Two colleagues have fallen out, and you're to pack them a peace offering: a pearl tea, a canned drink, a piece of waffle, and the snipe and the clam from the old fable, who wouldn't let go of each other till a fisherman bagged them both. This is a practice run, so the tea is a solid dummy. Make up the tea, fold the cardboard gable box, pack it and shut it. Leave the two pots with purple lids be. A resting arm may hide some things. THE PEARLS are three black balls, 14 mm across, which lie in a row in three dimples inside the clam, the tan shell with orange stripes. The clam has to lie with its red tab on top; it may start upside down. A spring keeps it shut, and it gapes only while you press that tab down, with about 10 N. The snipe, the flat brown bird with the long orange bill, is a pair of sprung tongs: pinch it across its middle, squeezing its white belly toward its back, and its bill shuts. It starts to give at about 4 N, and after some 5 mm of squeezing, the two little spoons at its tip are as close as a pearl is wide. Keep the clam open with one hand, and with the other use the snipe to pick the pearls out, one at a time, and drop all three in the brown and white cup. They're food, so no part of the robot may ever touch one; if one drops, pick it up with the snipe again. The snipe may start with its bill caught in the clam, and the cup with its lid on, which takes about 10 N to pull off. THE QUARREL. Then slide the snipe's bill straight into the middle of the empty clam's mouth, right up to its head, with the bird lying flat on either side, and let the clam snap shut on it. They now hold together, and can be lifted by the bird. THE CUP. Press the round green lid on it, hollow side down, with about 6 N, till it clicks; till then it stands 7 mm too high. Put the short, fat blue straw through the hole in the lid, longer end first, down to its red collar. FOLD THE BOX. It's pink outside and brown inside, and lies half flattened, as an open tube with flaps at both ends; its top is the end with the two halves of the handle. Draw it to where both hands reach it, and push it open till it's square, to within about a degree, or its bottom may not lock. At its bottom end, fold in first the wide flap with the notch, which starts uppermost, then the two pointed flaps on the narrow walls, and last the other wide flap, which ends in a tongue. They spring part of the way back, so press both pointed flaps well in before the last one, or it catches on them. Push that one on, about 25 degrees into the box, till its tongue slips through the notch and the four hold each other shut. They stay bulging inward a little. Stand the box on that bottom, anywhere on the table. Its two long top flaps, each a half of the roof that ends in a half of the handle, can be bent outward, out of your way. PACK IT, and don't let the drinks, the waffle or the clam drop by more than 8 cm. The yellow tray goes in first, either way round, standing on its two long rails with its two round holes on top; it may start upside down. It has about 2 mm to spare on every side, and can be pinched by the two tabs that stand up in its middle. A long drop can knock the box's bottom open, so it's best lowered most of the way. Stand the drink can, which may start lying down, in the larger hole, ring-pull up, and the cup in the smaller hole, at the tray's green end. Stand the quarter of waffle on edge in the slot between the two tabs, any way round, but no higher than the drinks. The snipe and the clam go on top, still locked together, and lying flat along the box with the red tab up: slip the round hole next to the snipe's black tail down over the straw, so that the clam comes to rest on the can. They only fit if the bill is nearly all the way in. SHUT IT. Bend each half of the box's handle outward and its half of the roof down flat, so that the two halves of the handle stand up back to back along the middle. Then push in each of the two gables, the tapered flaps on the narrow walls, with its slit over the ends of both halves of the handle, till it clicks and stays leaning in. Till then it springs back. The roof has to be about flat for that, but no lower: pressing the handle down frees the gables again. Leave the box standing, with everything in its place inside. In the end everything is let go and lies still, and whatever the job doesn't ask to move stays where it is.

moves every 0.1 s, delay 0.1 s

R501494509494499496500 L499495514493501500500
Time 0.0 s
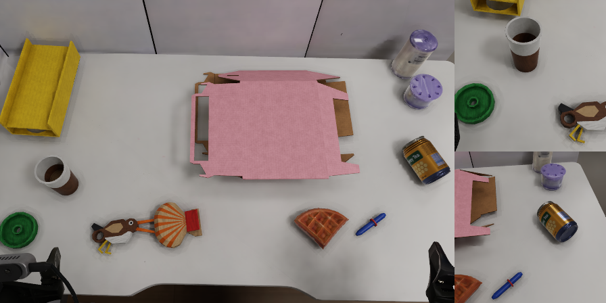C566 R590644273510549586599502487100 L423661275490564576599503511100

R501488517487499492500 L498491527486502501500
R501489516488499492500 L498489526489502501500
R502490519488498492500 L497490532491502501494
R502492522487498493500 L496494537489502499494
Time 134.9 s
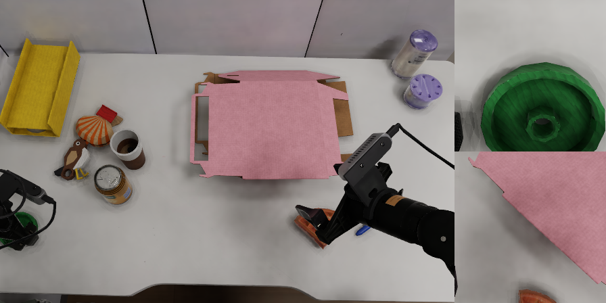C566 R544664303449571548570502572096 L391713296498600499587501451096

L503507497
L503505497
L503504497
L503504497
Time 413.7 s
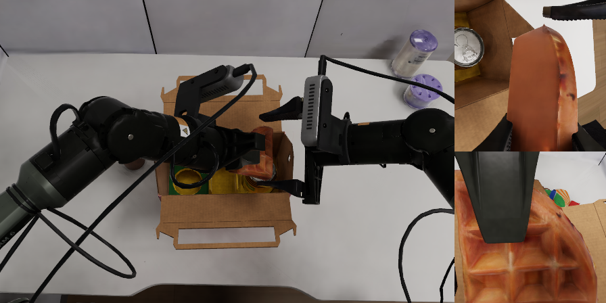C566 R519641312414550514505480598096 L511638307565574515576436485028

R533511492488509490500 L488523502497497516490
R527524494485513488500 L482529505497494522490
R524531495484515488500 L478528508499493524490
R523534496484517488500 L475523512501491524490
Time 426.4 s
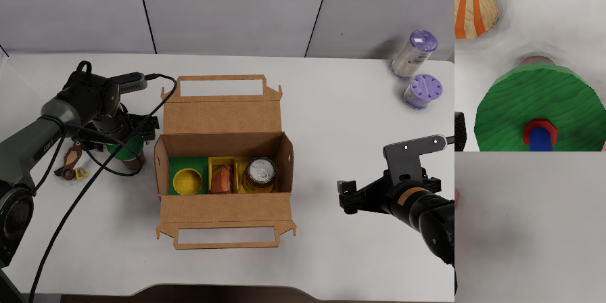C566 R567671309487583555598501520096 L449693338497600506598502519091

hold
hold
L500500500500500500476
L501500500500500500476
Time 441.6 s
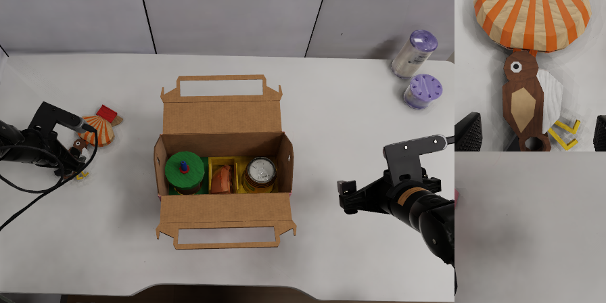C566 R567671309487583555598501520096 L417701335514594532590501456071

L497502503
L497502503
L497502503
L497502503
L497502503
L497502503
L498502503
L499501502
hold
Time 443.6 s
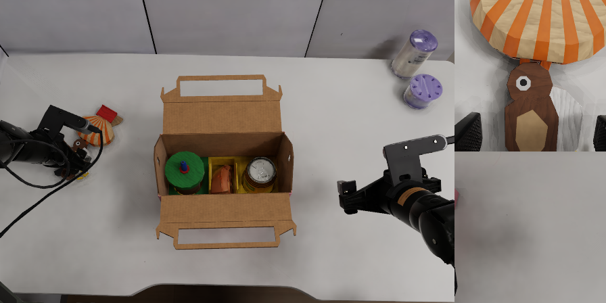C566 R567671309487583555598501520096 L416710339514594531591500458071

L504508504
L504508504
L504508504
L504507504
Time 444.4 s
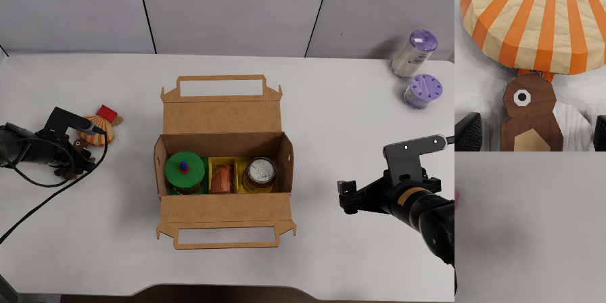C566 R567671309487583555598501520096 L417714340514594532591501458071

L503500501
L503500501
L503500501
L502500500
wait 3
L500500500499500500463
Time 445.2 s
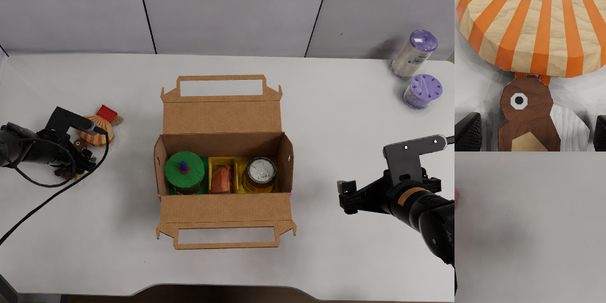C566 R567671309487583555598501520096 L418714340514594532590501457071

L501500500499500500463
L501500500499500500477
L501500499499500500493
L501500499499500500493
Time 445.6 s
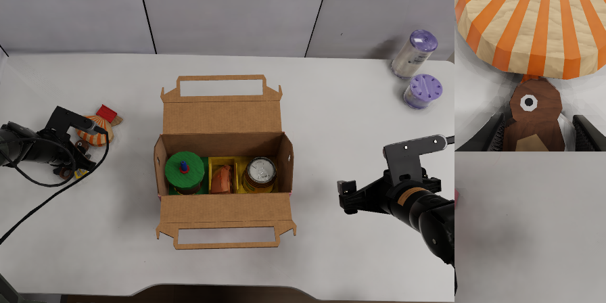C566 R567671309487583555598501520096 L418714341514594532590501457041

L501500499500500500493
L501487500
L501473500
L505457512503505500490
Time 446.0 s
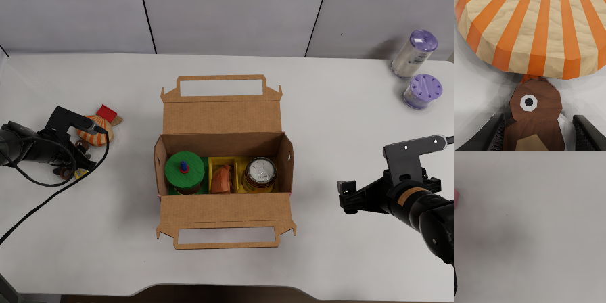C566 R567671309487583555598501520096 L418714340514594531590501457041

L509445524506511500490
L515439534509516501490
L518437536510519501490
L519436533511520502490
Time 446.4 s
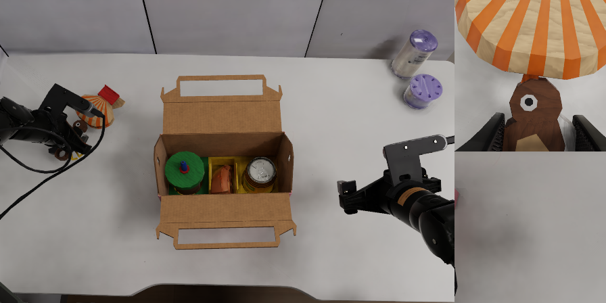C566 R567671309487583555598501520096 L420699348517592535585504447041

L519434530511521503490
L521431524511522505490
L522429519511522506490
L528430510510522507490
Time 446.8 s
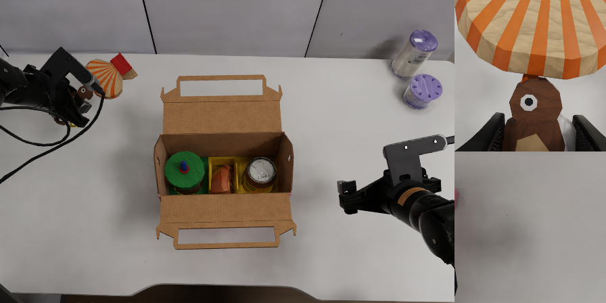C566 R567671309487583555598501520096 L427681359524588540570513430041

L533432504510522507490
L542439495508522506490
L548445489506522505490
L547457484504519504490
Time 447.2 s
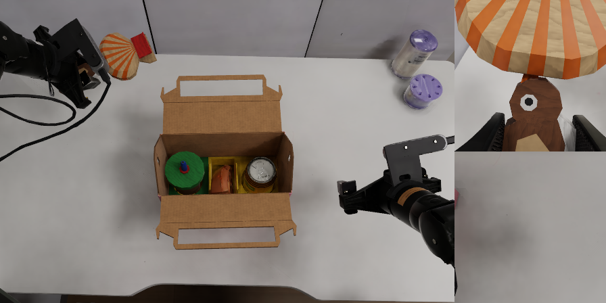C566 R567671309487583555598501520096 L438662361529586542550523417041

L544467482502515503490
L540473481502512503490
L539479480501510502490
L538482479500509501490
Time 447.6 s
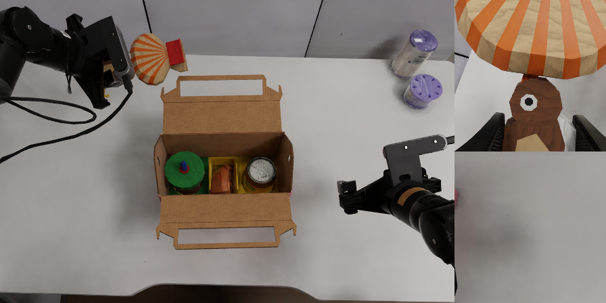C566 R567671309487583555598501520096 L453655356533587537532526409041

L538484478500508500490
L525486484500505500490
L525488483500504500490
L527490480500504500490
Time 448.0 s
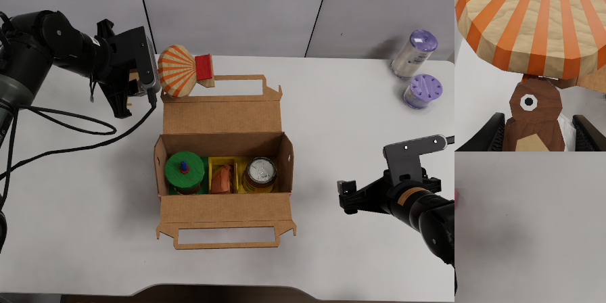C566 R567671309487583555598501520096 L465653351536588531523524406041

L533491476499506500490
L524492481499504500490
L522495478498504500490
L523497474498504500490
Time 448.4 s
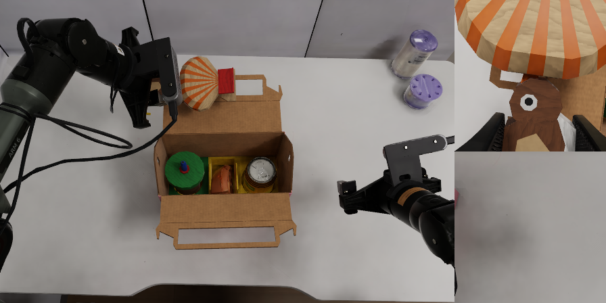C566 R567671309487583555598501520096 L474652345538588528516523404041

L528498468498505501490
L520496476499503500490
L519495476499503500490
L520495473499504500490
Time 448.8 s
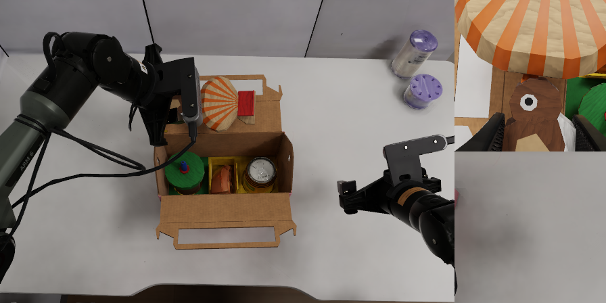C566 R567671309487583555598501520096 L483653337538590522509520402041

L525496468498505501490
L518496476499503500490
L516499474498503501490
L516502472497504502490
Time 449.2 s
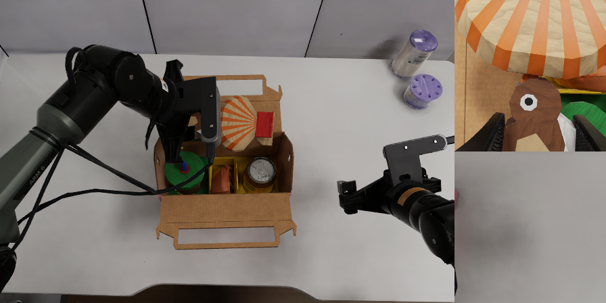C566 R567671309487583555598501520096 L490654328539591517503518402041

L518503470497505502490
L511509478496503503490
L503513488495500504490
L497516495495499505490
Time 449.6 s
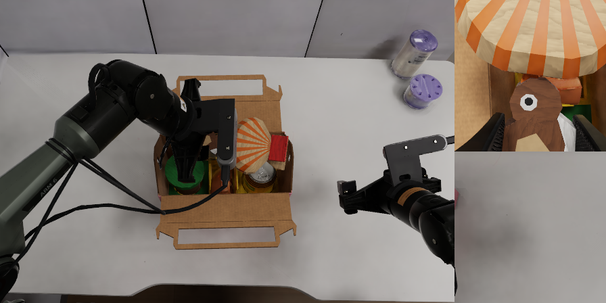C566 R567671309487583555598501520096 L496657321537592512497514401041

L497517498496498505490
L497515498496499505490
L497512498496499504490
L497510498496499503490
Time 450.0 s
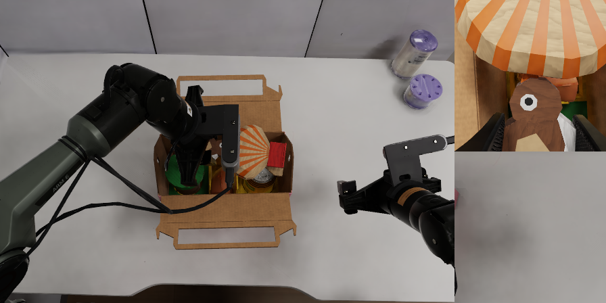C566 R567671309487583555598501520096 L495662320533594508496510401041

L498508498497499503490
L498507499497499503490
L498507499497498503490
L498504499498499502490
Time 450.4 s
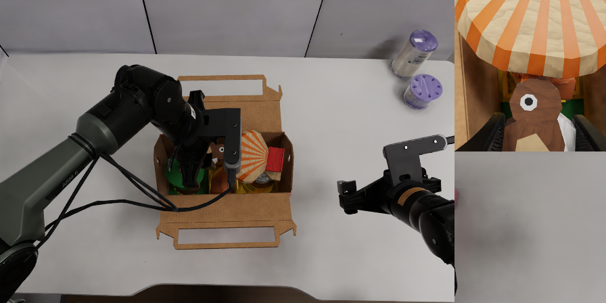C566 R567671309487583555598501520096 L495666320530595505496506400041

hold
L499497499
L499496499
L499496499
L498497499
L499496500
L499496500
L499496500
L499497500
L499497500
L499497500
L499497500
L499497500
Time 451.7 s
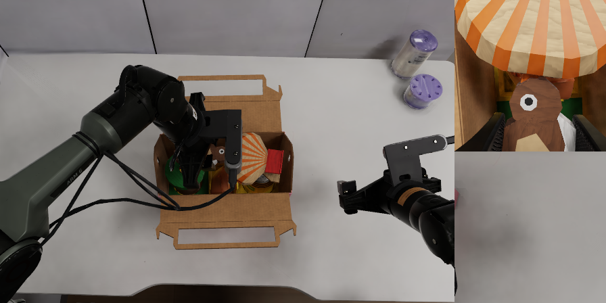C566 R567671309487583555598501520096 L495667320529596503496505400041

L499498500
L499498500
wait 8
L500505499500500501490
L500511499499500501490
L500516499498501502490
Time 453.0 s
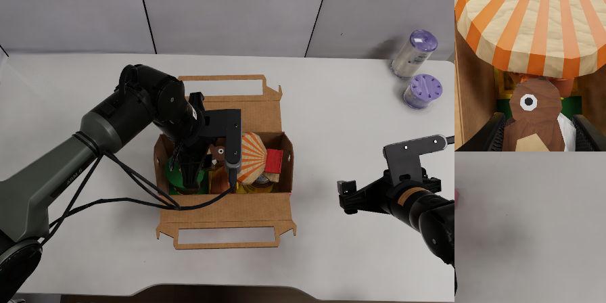C566 R567671309487583555598501520096 L495667320528596503497505400041

L500520499498501502490
L500521499498501502490
L500520499498501502490
L501519499
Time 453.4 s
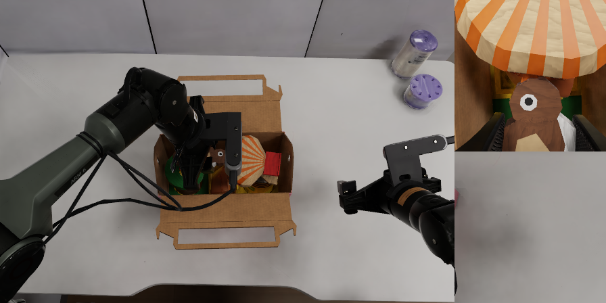C566 R567671309487583555598501520096 L494670320527596502497503400041

L501518500498501502490
L501519500
L501519499
L500518499
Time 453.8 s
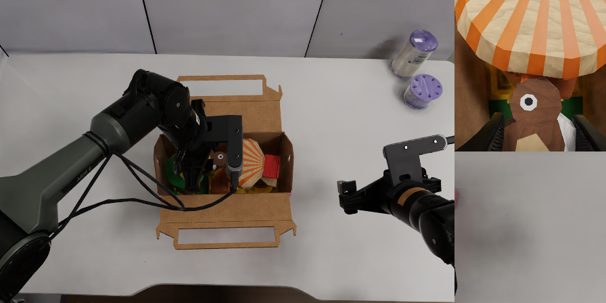C566 R567671309487583555598501520096 L494672320526597501497502400041

L500518499
L501518499
L501518499
L501516499
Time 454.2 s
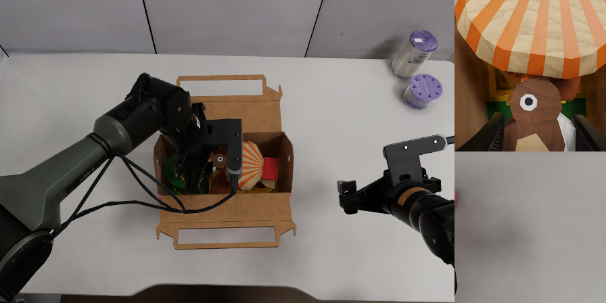C566 R567671309487583555598501520096 L494676320525597501497502400041

L501513499
L501510498
L501509498
L501509498
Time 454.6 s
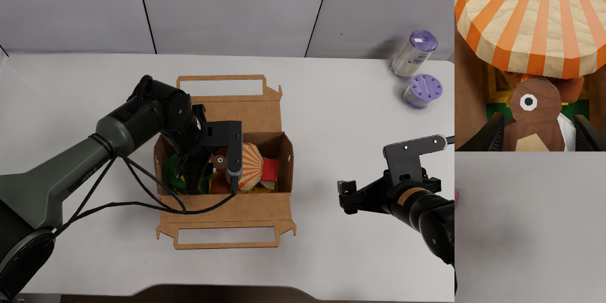C566 R567671309487583555598501520096 L494677320525597501497502400041

L501508498
L501508498
L501507498
L501506498
L501506498
L501506498
L501506498
L501505498
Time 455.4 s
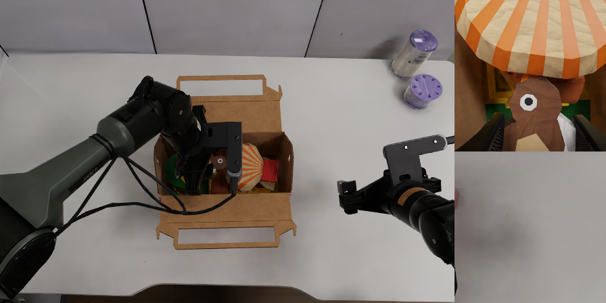C566 R567671309487583555598501520096 L494678320525597501496502400041

L501503498
hold
hold
hold
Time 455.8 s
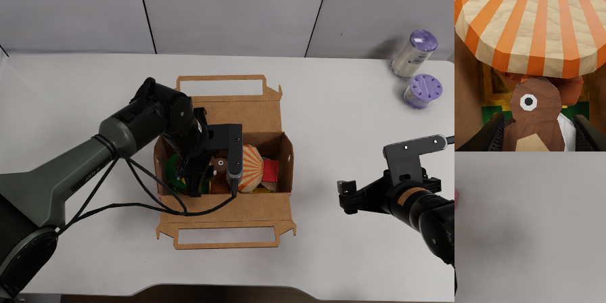C566 R567671309487583555598501520096 L495679319525597500496501400041

hold
R488506493498495503475 L499500500500500500518
R476513485496490506475 L499500500500500500518
R470515481496488508487 L499500501500500500512
R466515479496487509470 L499486501501499500500
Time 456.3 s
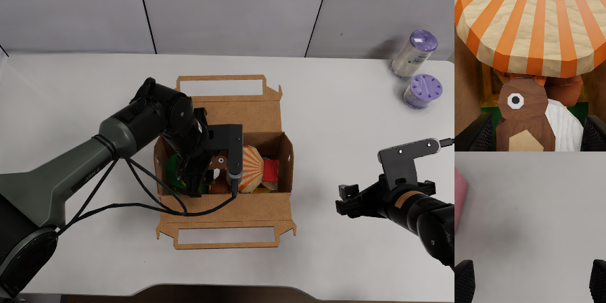C566 R564673306482584552597505525072 L495679319525597500496501400057

R465514477497486510471 L499472501501499499500
R468512479498487510484 L499464501
R467512478498486510473 L498456501504499496500
R465512478498486511474 L497454500507498494500
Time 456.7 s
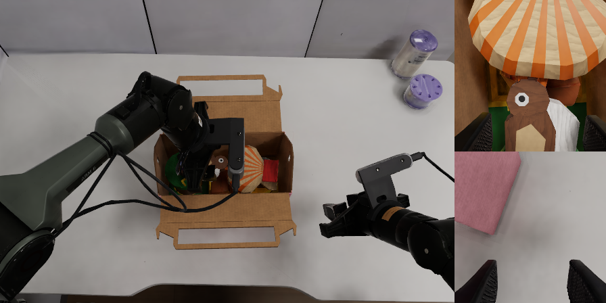C566 R554678299466583544591516539037 L496673320527596501496503400057

R466511479498487510487 L496457500508498494500
R466515480497488510481 L493467503505495494500
R466518481497488509482 L489476506501492493500
R466522481496488509495 L486482508498490493500
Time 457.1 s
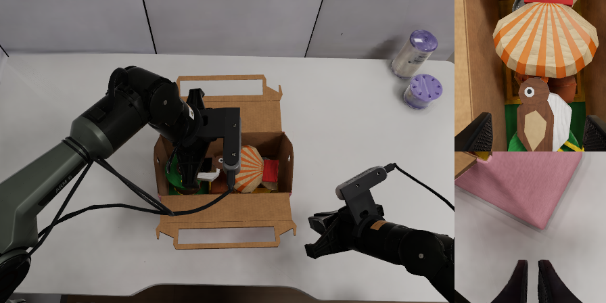C566 R544681293452579538583526550006 L496663320533594508496510401057

R477516487497492506500 L480491512494486493491
R488508494499496503500 L475499514490483493491
R496504498 L472504515488480492489
R499503498 L471506515487479492494
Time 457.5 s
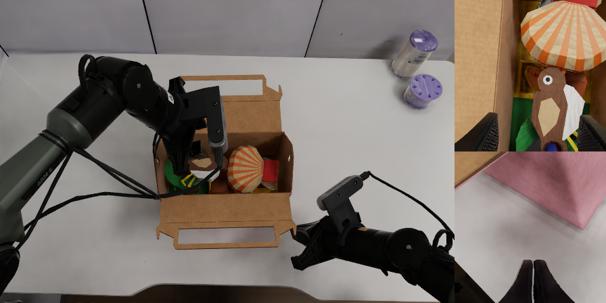C566 R536686289443576530575534557000 L491660325540591509512504401048

R499503498 L472506515487479491491
R499503498 L472506515487479491493
R499503498 L471507515487479490491
R499503498 L471507515488479490494
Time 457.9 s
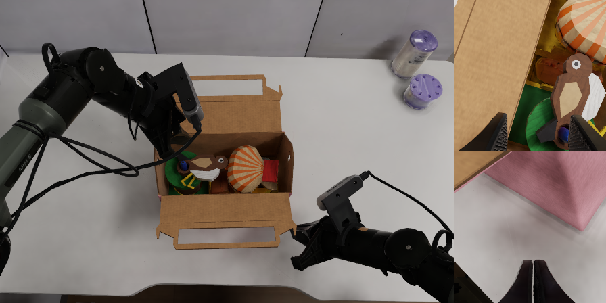C566 R536686289443576530575534557000 L482661330548588508534491406037

R499503498 L471507515488480489491
R499503498 L472506516489480489493
R499503498 L473506516489479489491
R500502498 L474507515489479488494
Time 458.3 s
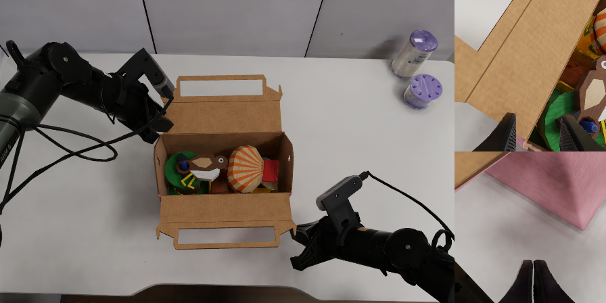C566 R536686289443576530575534558000 L474662336556582510551476418026

L475508515489479488491
L476509516490480488494
L480511516489480487491
L483513515489480487494
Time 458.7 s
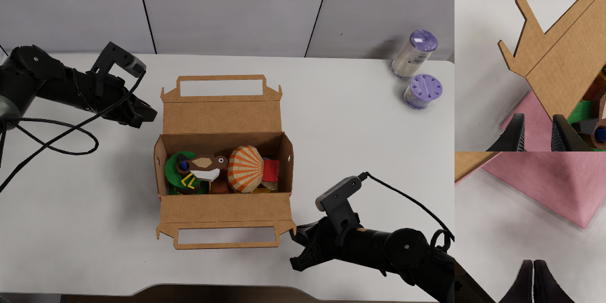C566 R536687289443577529575534557000 L467664341563576515563461433015

L493520513488481486494
L501524511488483487500
L503520507491487490500
L504518504492490493494
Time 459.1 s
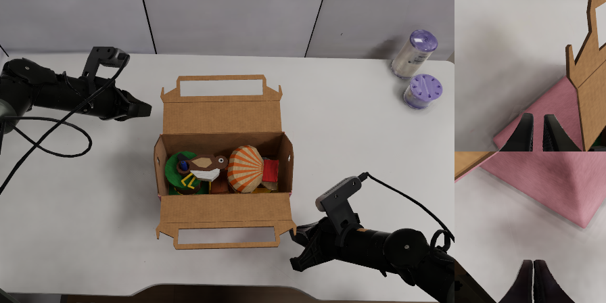C566 R536687288443577529575534557000 L465669345569570520568447450006

L504515502494493495494
L505515501494494496500
L505514500494495497500
L505512499495496497500
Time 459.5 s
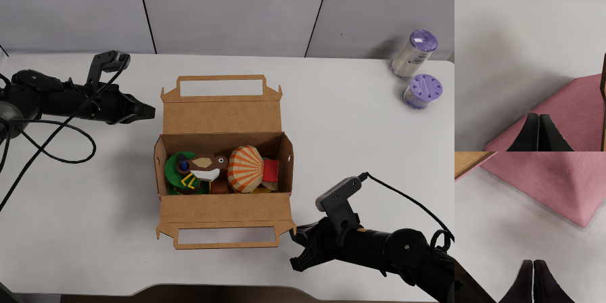C566 R536687288443577529575534557000 L467675346571566523569439461000

L505510499495497497500
L504510498496497497500
L504510498496497498500
L504509498496497498500
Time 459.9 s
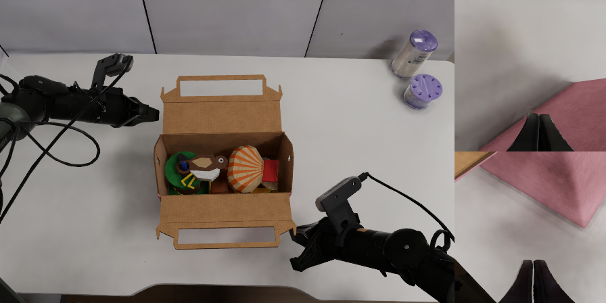C566 R536687288443577529575534557000 L468677346572566523569436466000

L503506498497499499500
L502504498
L501503498
L500502498
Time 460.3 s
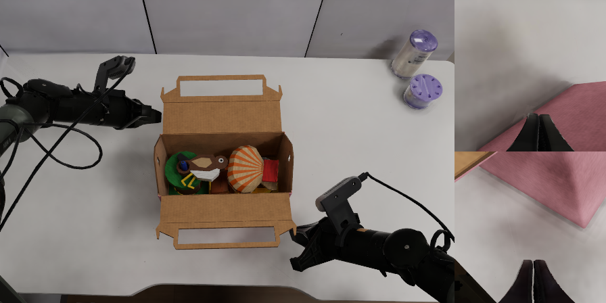C566 R536687288443577529575534557000 L469679346572565523569435469000

L500502498
L500501498
L500501498
L500502498
L500502498
L500502498
L500502498
L500501498
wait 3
R492500500 L508501499
R484500500 L516501499
R478500501 L523500500
R475498503 L525499502
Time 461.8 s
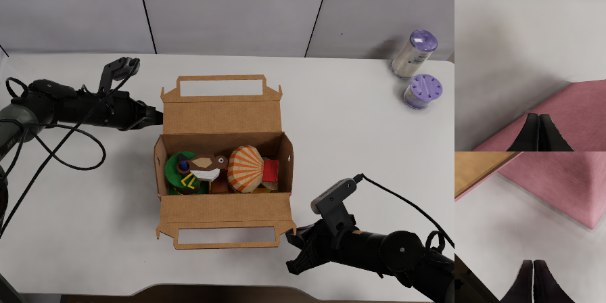C566 R533687287442577528574534559000 L472680346572566522569434469000

R483497505 L516499503
R491498505 L508498504
R496485504 L502486508
R497474503 L500475510
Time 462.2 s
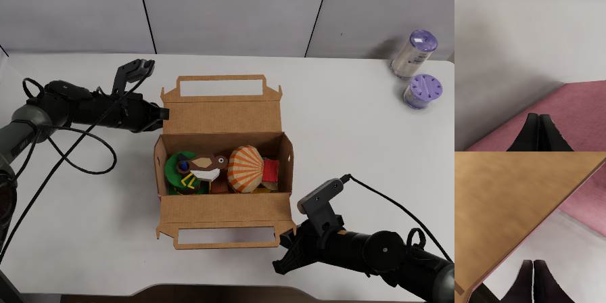C566 R529687287443577528574534558000 L477680345572566521569434470000

R497463501 L500466504
R498460499 L501462495
R499463505 L502463485
R499466512 L503465479
